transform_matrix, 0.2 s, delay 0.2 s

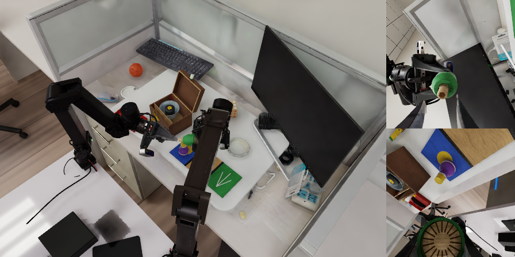R 282 -60 199, -1 53 -85, -70 -61 -37, 42. L 245 9 180, 27 -96 12, 46 2 -89, 36. Camera -150 -491 1063, 43 43 -79, 71 -70 0
right matrix: 0.718 -0.696 -0.009 0.282 -0.588 -0.613 0.528 -0.060 -0.373 -0.374 -0.849 0.199; gripper: 0.042
left matrix: -0.849 0.456 0.266 0.245 -0.290 0.018 -0.957 0.009 -0.441 -0.890 0.117 0.180; gripper: 0.036

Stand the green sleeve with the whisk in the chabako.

right matrix: 0.717 -0.697 -0.009 0.281 -0.589 -0.613 0.527 -0.060 -0.373 -0.373 -0.850 0.199; gripper: 0.030
left matrix: -0.841 0.469 0.269 0.251 -0.291 0.026 -0.956 -0.006 -0.456 -0.883 0.114 0.182
